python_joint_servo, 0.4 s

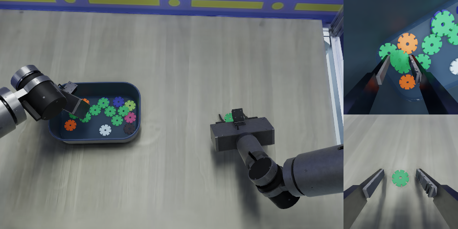R joints -52 89 143 53 -13 -52 -53, 488 -168 25, 70 11 -70, 17 -99 1, 54. L joints -120 -91 144 -52 -21 62 -19, 503 276 18, 19 -10 -98, -43 -90 0, 32. Camera 79 -16 1042, 37 1 -93, 3 -100 0
right.servo_j([-0.913, 1.549, 2.500, 0.933, -0.232, -0.910, -0.925])
right.gripper.move(0.054)
left.servo_j([-2.099, -1.584, 2.513, -0.916, -0.367, 1.079, -0.332])
left.gripper.move(0.032)

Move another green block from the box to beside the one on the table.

right.servo_j([-0.876, 1.536, 2.496, 1.024, -0.197, -0.963, -0.952])
left.servo_j([-2.101, -1.561, 2.512, -1.015, -0.370, 1.158, -0.355])
left.gripper.move(0.026)
